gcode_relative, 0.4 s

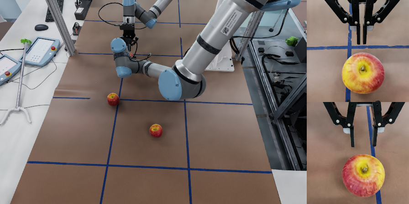R 572 1 57, 1 50 -86, 100 -2 0, 8. L 575 129 59, -1 -50 -86, -100 2 0, 39. Camera 375 1112 1006, 2 -58 -82, -100 -3 0

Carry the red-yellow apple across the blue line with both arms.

T1 G91 G1 X-0.3 Y2.3 Z-9.2 A0.0 B0.0 C-0.2 S0.0
T2 G91 G1 X-0.2 Y-2.6 Z-8.7 A0.0 B0.0 C0.0 S38.2
